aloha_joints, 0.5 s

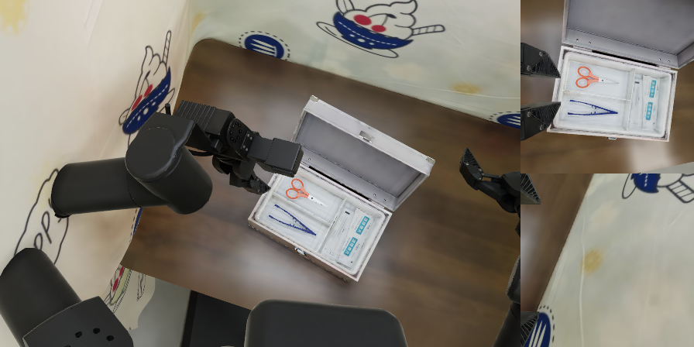R joints 3 -21 -20 -138 -4 76 36, 484 -328 217, 78 23 -58, 29 -96 0, 108. L joints -54 51 -59 -139 -3 68 -81, 339 89 221, -5 -38 -93, -99 17 -1, 30. Camera 151 66 1103, 21 4 -98, 18 -98 0
[-0.948, 0.886, -1.035, -2.422, -0.053, 1.191, -1.412, 0.28, 0.056, -0.358, -0.341, -2.405, -0.062, 1.329, 0.637, 1.00]

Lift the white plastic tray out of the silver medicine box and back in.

[-1.013, 0.681, -1.252, -2.367, -0.144, 1.241, -1.383, 0.28, 0.056, -0.358, -0.341, -2.405, -0.062, 1.329, 0.637, 1.00]
